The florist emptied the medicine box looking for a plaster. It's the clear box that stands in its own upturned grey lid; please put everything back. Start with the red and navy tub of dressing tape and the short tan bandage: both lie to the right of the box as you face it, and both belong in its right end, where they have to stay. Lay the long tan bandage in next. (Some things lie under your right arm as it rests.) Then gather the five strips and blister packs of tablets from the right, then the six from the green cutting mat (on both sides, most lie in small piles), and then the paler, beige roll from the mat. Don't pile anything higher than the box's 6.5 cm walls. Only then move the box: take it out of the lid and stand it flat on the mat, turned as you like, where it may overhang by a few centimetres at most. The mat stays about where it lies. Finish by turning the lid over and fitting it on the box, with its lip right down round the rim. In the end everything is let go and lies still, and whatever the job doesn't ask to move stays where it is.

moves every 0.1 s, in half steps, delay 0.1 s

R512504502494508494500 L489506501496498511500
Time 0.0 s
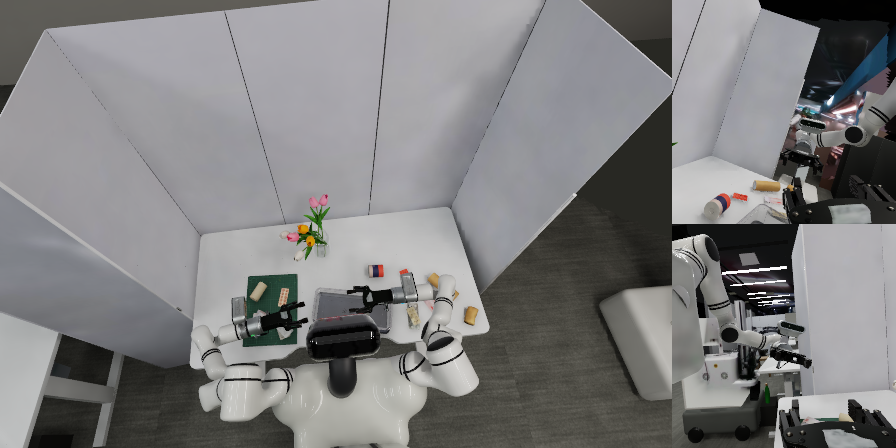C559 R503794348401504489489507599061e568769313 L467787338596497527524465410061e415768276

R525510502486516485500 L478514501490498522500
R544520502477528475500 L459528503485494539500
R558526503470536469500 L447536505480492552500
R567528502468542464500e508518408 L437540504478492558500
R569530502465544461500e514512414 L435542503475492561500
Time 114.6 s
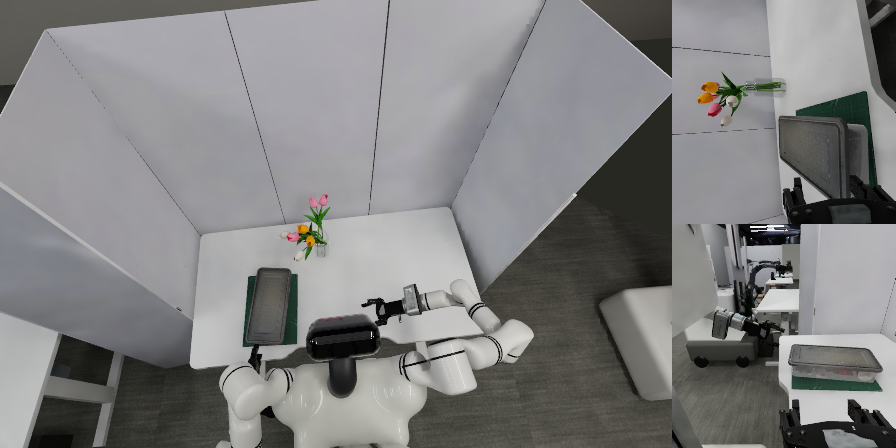C559 R516806340410542492491499600060e610746303 L421831315504534594499594466060e442757229

hold
hold
hold
hold
hold
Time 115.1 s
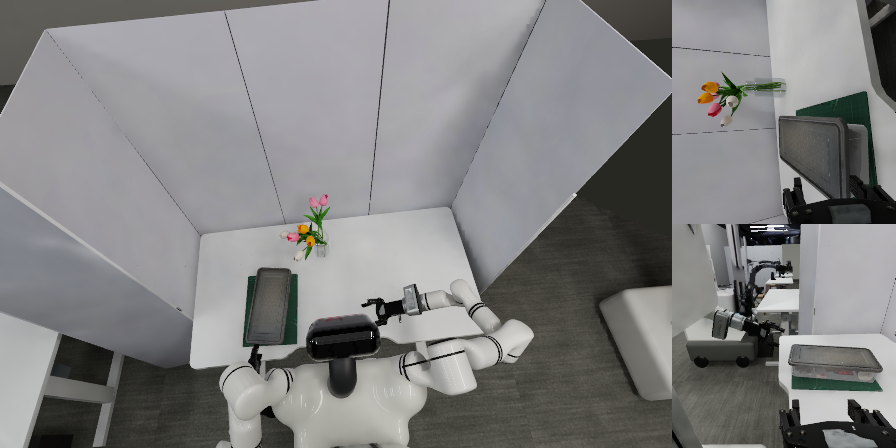C559 R516806340410542492491499600060e610746303 L421831315504534594499594466060e442757229

done
